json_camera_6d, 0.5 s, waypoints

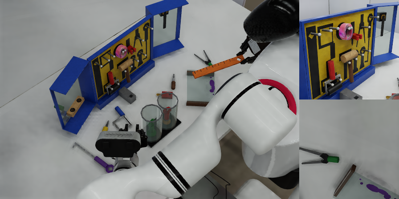R 293 -132 1232, -59 49 65, 37 87 -32, 22. L -48 81 1068, 4 -47 88, 100 3 -2, 22. Camera 1050, 0 -60 -80
{"right": {"position": [0.293, -0.132, 1.232], "rotation": [0.721, -0.048, 0.691, 0.368, 0.872, -0.324], "gripper": 0.022}, "left": {"position": [-0.048, 0.081, 1.068], "rotation": [0.015, -0.884, -0.467, 0.999, 0.030, -0.024], "gripper": 0.022}}

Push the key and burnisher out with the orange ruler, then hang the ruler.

{"right": {"position": [0.146, -0.143, 1.181], "rotation": [0.421, -0.527, 0.738, 0.665, 0.733, 0.143], "gripper": 0.000}, "left": {"position": [-0.048, 0.081, 1.068], "rotation": [0.014, -0.884, -0.467, 0.999, 0.029, -0.024], "gripper": 0.023}}
